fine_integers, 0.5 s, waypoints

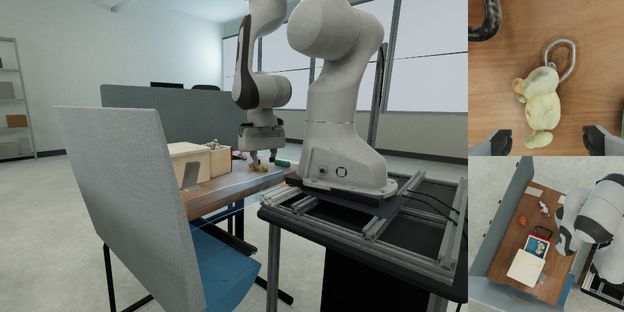R 234 -62 40, -20 6 -98, -9 -100 -5, 63. Camera -238 576 229, 68 -70 -22, -72 -70 0
23361,-6174,3968,-30658,1267,3173,6338

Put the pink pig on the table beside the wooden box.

37218,-12630,9801,-30469,7538,706,6401
